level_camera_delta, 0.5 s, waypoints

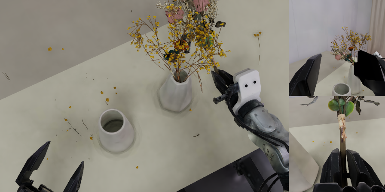R 165 761 298, -45 33 83, 89 10 45, 9. L -126 559 79, 48 -25 84, 86 -2 -50, 59. Camera 841, 0 95 31, 100 0 0

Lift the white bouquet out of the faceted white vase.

R535400503528540551491 L500500500500500500501
